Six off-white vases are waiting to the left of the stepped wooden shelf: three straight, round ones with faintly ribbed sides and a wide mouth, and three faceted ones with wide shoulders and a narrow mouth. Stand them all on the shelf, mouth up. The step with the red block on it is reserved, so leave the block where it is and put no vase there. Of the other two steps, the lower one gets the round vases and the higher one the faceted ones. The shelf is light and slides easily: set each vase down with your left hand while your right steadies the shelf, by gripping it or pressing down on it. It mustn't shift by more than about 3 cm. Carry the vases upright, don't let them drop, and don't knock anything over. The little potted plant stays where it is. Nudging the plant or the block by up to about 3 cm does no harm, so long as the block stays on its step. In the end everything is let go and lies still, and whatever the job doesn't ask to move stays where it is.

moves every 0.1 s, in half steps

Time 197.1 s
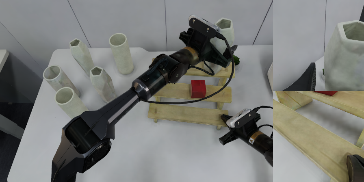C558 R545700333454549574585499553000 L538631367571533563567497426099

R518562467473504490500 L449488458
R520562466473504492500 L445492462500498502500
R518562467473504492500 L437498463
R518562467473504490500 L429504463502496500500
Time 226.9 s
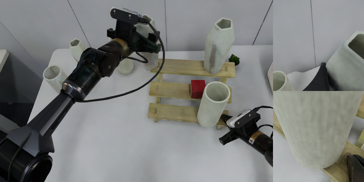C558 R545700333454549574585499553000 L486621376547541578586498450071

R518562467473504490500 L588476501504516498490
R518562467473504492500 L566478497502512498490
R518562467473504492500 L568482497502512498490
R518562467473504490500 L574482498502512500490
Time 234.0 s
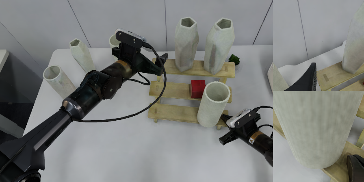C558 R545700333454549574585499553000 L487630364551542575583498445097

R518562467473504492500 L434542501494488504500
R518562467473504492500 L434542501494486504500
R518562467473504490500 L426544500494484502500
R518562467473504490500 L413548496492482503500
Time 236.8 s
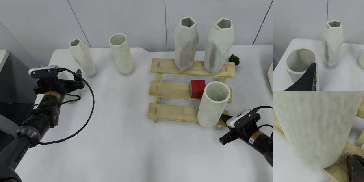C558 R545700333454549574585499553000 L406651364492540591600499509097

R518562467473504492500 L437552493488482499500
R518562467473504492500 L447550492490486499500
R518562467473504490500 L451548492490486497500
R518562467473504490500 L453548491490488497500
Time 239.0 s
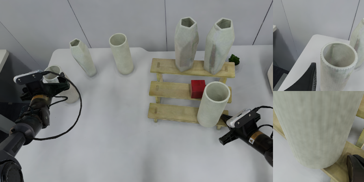C558 R545700333454549574585499553000 L390655364479540589597498524097

R518562467473504490500 L495536492488498497500
R518562467473504490500 L495536490488498497500
R518562467473504492500 L495536492488498497500
R518562467473504492500 L497536492490498497500
R520562466473504490500 L497536492490498497500
R518562467473504490500 L495536492488498497500
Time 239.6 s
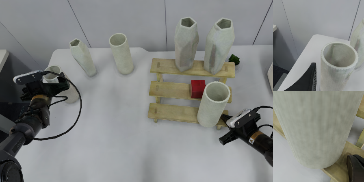C558 R545700333454549574585499553000 L390655364478540589597498525097

R518562467473504492500 L495536490488498499500
R518562467473504492500 L495536490488498499500
R518562467473504490500 L495536492488498497500
R518562467473504490500 L495536492490498497500
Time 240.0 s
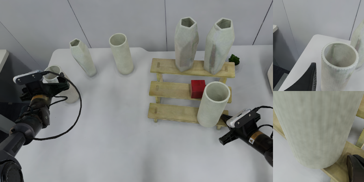C558 R545700333454549574585499553000 L389655364478540589597498525097

R518562467473504492500 L495536492490498497500
R518562467473504492500 L497536492490500497500
R520562466473504490500 L497536492490500497500
R518562467473504490500 L497536492490498497500
R518562467473504492500 L497536492488498497500
R518562467473504492500 L497536492488498497500
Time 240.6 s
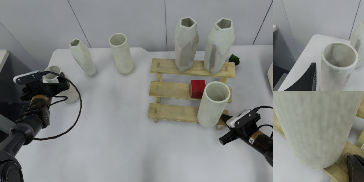C558 R545700333454549574585499553000 L390655364478540589597498525097

R518562467473504490500 L495536490490498497500
R520562466473504490500 L495536490488498497500
R518562467473504492500 L494542496490498497500
R518562467473504492500 L490548501490498499500
R518562467473504490500 L489562513490498499500
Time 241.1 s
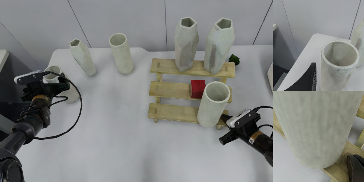C558 R545700333454549574585499553000 L389656364478541589597498525097

R518562467473504490500 L490570525490500499500
R518562467473504492500 L487578539490500497500
R518562467473504492500 L482580552490500497500
R518562467473504490500 L487564537490500499500
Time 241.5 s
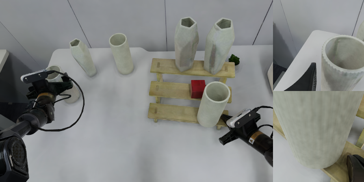C558 R545700333454549574585499553000 L388666371478543588597498525097

R518562467473504490500 L486558533492498499500
R518562467473504492500 L486558533492498499500
R518562467473504492500 L486554529492498499500
R520562466473504490500 L487548519492498499500
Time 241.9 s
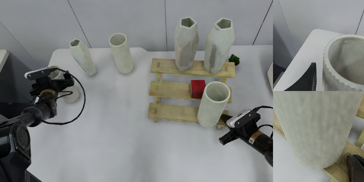C558 R545700333454549574585499553000 L386671377478544587597498525097

R518562467473504490500 L492538507494500498500
R518562467473504492500 L494532500494500498500
R518562467473504492500 L496528496494498498460
R518562467473504490500 L498528494492498497460
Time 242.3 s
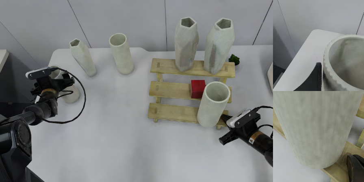C558 R545700333454549574585499553000 L386672378478543588597498525079

R518562467473504490500 L496528494492498497460
R518562467473504492500 L496528494492498497460
R518562467473504492500 L496528494492500499460
R518562467473504490500 L496528494492500499460
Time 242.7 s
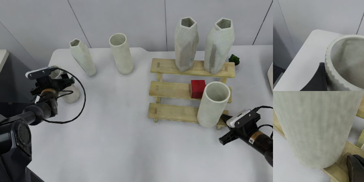C558 R545700333454549574585499553000 L386672378478543588597498525074

R520562466473504490500 L498516494492500499490
R518562467473504492500 L498504496494500498490
R518562467473504492500 L504478498498500498490
R520562466473504490500 L508450499502502500490
R518562467473504490500 L527436492504506500490
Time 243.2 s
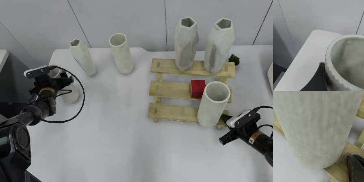C558 R545700333454549574585499553000 L386668377478544587597498525074

R518562467473504490500 L549434484504510500490
R518562467473504492500 L570454475502514500490
R518562467473504492500 L582476466498518500490
R518562467473504490500 L583494462494518500490
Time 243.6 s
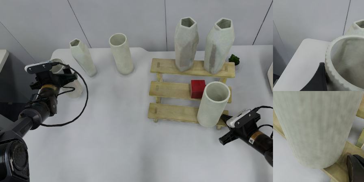C558 R545700333454549574585499553000 L395658375484540590598498518074

R518562467473504490500 L558502472494512498490
R518562467473504492500 L558502474494514500490
R518562467473504492500 L564498469496516500490
R518562467473504490500 L578496464496518500490
